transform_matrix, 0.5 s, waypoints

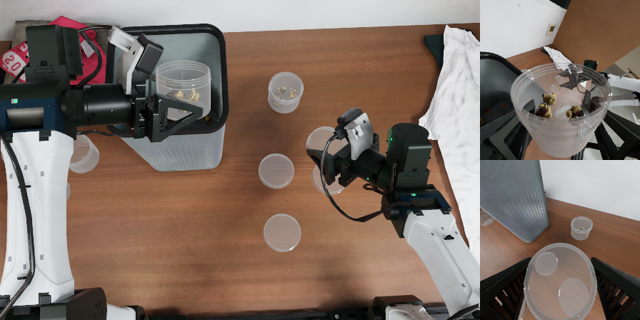R 346 -150 172, 66 57 -48, 60 -79 -11, 83. L 337 110 378, 24 -89 -39, -76 -43 50, 79. Camera 26 37 922, 36 -1 -93, -4 -100 0
right matrix: 0.442 0.603 0.664 0.346 0.220 -0.791 0.571 -0.150 0.870 -0.106 -0.482 0.172; gripper: 0.083
left matrix: 0.608 -0.756 0.242 0.337 -0.178 -0.426 -0.887 0.110 0.774 0.497 -0.394 0.378; gripper: 0.079

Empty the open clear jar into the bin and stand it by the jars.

right matrix: 0.515 0.133 0.847 0.455 0.056 -0.991 0.122 -0.189 0.855 -0.016 -0.518 0.064; gripper: 0.043
left matrix: 0.957 0.073 0.282 0.400 0.290 -0.319 -0.902 0.134 0.024 0.945 -0.327 0.398; gripper: 0.038
